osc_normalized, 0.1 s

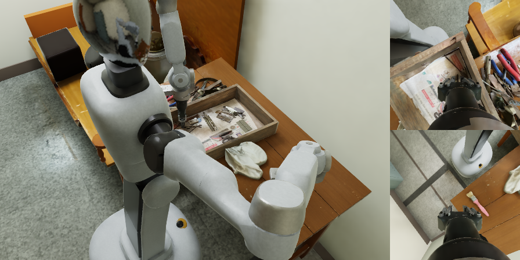R 288 -450 138, -9 -12 -99, 61 78 -16, 39. L 266 188 24, -1 -1 -100, 47 88 -1, 18. Camera -206 -668 1130, 35 55 -76, 85 -53 0

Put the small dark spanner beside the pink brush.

[0.000, 0.000, 0.000, 0.000, 0.000, 0.000, 0.21, 0.002, -0.002, -0.008, 0.000, -0.002, -0.003, 0.70]
